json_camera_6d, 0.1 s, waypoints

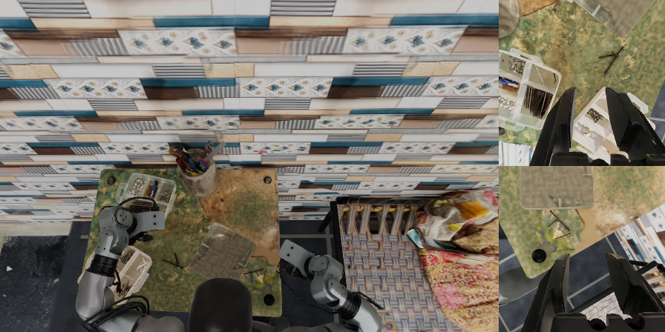R 112 267 970, -44 13 89, 51 -78 37, 36. L -281 190 987, 29 37 88, 12 90 -42, 29. Camera 1142, -1 -44 -90
{"right": {"position": [0.112, 0.267, 0.970], "rotation": [-0.740, -0.613, -0.279, 0.507, -0.780, 0.367], "gripper": 0.036}, "left": {"position": [-0.281, 0.190, 0.987], "rotation": [0.950, -0.225, -0.215, 0.119, 0.902, -0.416], "gripper": 0.029}}

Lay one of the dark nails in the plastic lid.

{"right": {"position": [0.098, 0.274, 0.977], "rotation": [-0.841, -0.504, -0.197, 0.399, -0.823, 0.405], "gripper": 0.028}, "left": {"position": [-0.281, 0.193, 0.993], "rotation": [0.981, -0.058, -0.184, -0.029, 0.900, -0.436], "gripper": 0.028}}
